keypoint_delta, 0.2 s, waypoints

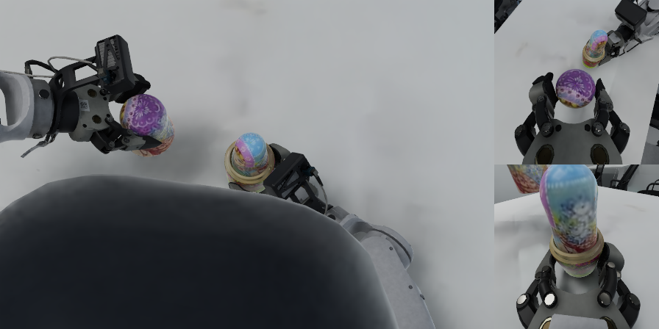R 5 941 349, -73 14 67, 68 7 73, 80. L -141 820 380, 80 57 20, 24 0 -97, 71. Camera 985, 0 94 35, 100 0 0

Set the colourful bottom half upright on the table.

R499502500511501510489498487 L480519497496500528498500490
